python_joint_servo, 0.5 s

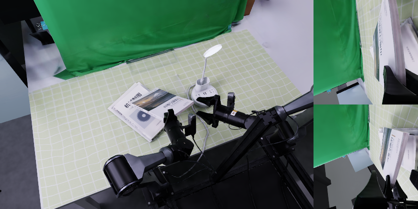R joints 84 82 -40 80 -45 51, 194 39 212, 76 56 -33, -43 5 -90, 62. L joints -77 61 -20 74 60 -23, 216 171 166, 87 -8 -49, -48 9 -87, 13. Camera -208 366 1040, 49 -17 -86, -33 -94 0
right.servo_j([1.472, 1.435, -0.704, 1.396, -0.787, 0.888])
right.gripper.move(0.062)
left.servo_j([-1.342, 1.061, -0.356, 1.292, 1.046, -0.403])
left.gripper.move(0.013)

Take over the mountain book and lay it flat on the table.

right.servo_j([1.290, 1.661, -0.664, 0.820, -0.734, 1.456])
right.gripper.move(0.061)
left.servo_j([-1.352, 1.050, -0.367, 1.326, 1.078, -0.422])
left.gripper.move(0.000)
